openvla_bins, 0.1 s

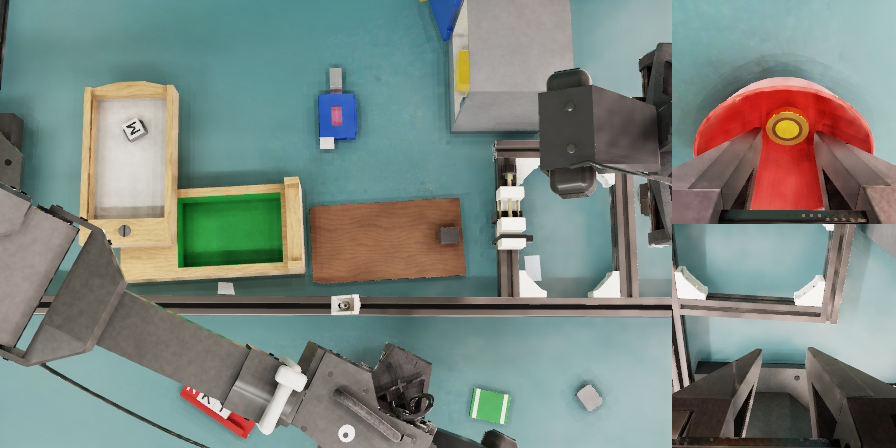R 264 -48 627, 1 17 99, 2 -99 17, 24. L 30 199 754, -8 13 99, -45 88 -15, 29. Camera 804, -1 -18 -98

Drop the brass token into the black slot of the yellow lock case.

128 128 128 128 128 128 93 128 128 130 128 128 128 113
